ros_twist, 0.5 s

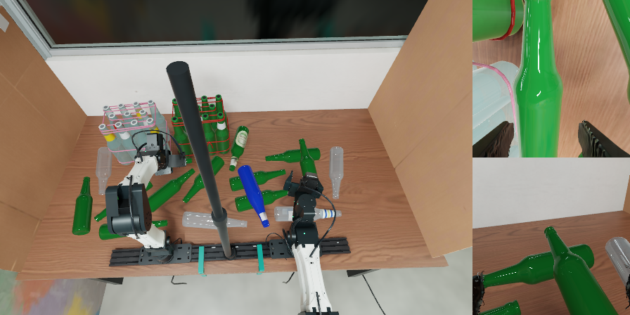R 235 -299 190, 96 -28 -5, -28 -96 1, 92. L 366 272 116, 47 5 -88, -88 -10 -47, 48. Camera -200 -23 1008, 55 -1 -84, -4 -100 -1

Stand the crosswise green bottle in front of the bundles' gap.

right_twist: {linear: {x: 0.000, y: 0.000, z: 0.000}, angular: {x: 0.00, y: 0.00, z: 0.00}}
right_gripper: {position: 0.092}
left_twist: {linear: {x: 0.000, y: 0.000, z: 0.001}, angular: {x: 0.00, y: 0.00, z: 0.01}}
left_gripper: {position: 0.048}
